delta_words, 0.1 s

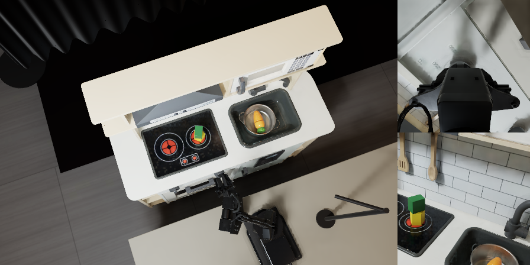R 82 1432 206, -33 15 93, -55 77 -32, 28. Camera 1425, 0 97 26, 100 0 0

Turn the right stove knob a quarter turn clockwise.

R open 2
